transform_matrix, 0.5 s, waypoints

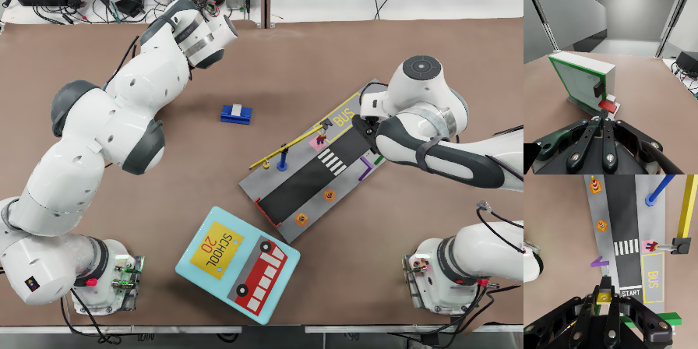R 328 -330 197, 1 -13 -99, 84 53 -6, 24. L 592 396 143, -13 82 -56, 99 16 0, 0. Camera -80 21 1045, 34 1 -94, 0 -100 -1
right matrix: -0.537 0.843 0.014 0.328 0.836 0.534 -0.125 -0.330 -0.113 -0.055 -0.992 0.197; gripper: 0.024
left matrix: -0.089 0.987 -0.132 0.592 0.554 0.159 0.817 0.396 0.828 -0.001 -0.561 0.143; gripper: 0.000

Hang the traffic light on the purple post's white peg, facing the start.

right matrix: -0.628 0.776 0.053 0.329 0.773 0.631 -0.066 -0.320 -0.085 0.000 -0.996 0.207; gripper: 0.000
left matrix: -0.089 0.987 -0.132 0.592 0.553 0.159 0.818 0.396 0.828 0.000 -0.560 0.144
